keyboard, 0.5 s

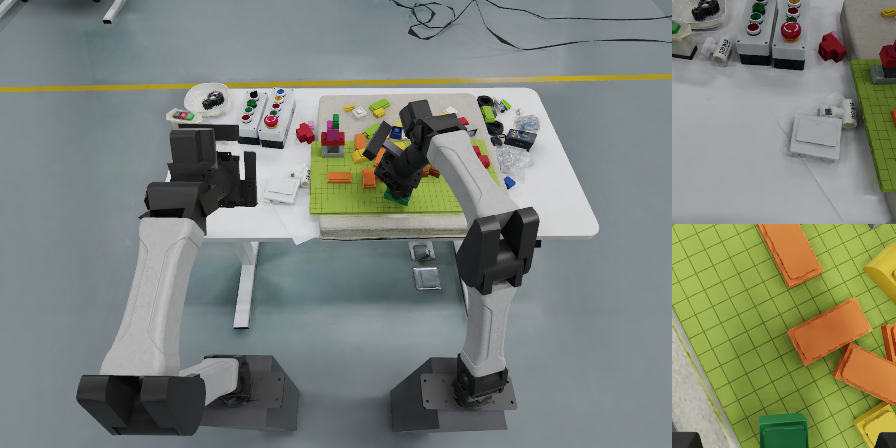R 160 703 520, -35 91 22, 45 -4 89, 29. L -207 580 425, 2 65 76, 100 1 -3, 74. Camera 802, 0 85 52, 100 0 0

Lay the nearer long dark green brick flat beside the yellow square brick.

R> a3 f21 w3 k1 e2 x29
